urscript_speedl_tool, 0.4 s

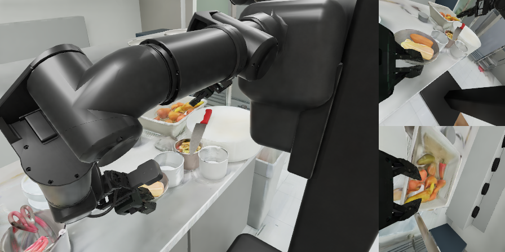R 7 547 1268, -58 66 48, 39 -29 87, 63. L -121 579 567, 34 75 57, 38 44 -81, 8. Camera 685, -1 48 87, 100 1 0

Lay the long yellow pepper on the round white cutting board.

speedl(in_tool([-0.008, 0.044, 0.046, -0.13, -0.22, 0.13]), a=5) # right
rq_move(83) # right
speedl(in_tool([-0.045, 0.043, 0.049, 0.02, -0.01, -0.01]), a=5) # left
rq_move(255) # left
